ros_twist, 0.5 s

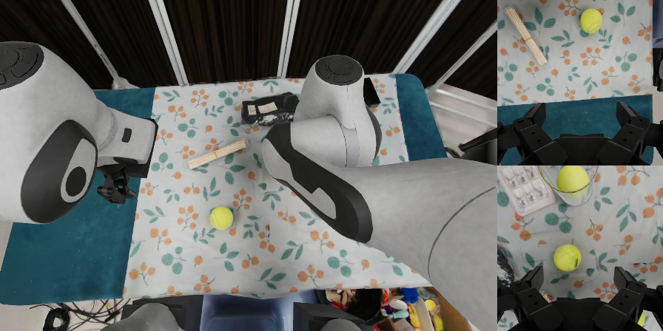R 459 -108 191, 0 1 -100, -100 0 0, 85. L 341 247 320, 3 2 -100, -100 2 -3, 85. Camera 169 -2 851, 36 3 -93, 8 -100 -1

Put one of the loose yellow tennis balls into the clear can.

right_twist: {linear: {x: 0.036, y: 0.043, z: -0.082}, angular: {x: 0.00, y: 0.00, z: 0.00}}
right_gripper: {position: 0.085}
left_twist: {linear: {x: 0.000, y: 0.000, z: 0.000}, angular: {x: 0.00, y: 0.00, z: 0.00}}
left_gripper: {position: 0.085}
